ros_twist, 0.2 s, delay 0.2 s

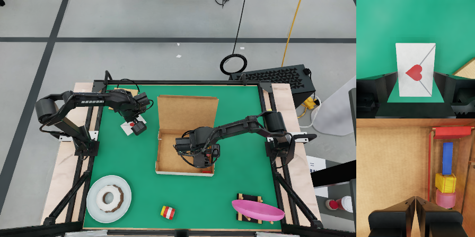R -33 -74 30, 0 1 -100, -6 -100 -1, 0. L 110 243 57, 0 0 -100, 77 63 0, 68. Camera -284 9 1012, 40 1 -91, 1 -100 -1

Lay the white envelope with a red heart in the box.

right_twist: {linear: {x: 0.002, y: 0.006, z: 0.025}, angular: {x: 0.00, y: 0.00, z: 0.00}}
right_gripper: {position: 0.000}
left_twist: {linear: {x: -0.002, y: -0.008, z: 0.057}, angular: {x: 0.02, y: -0.01, z: -0.08}}
left_gripper: {position: 0.063}
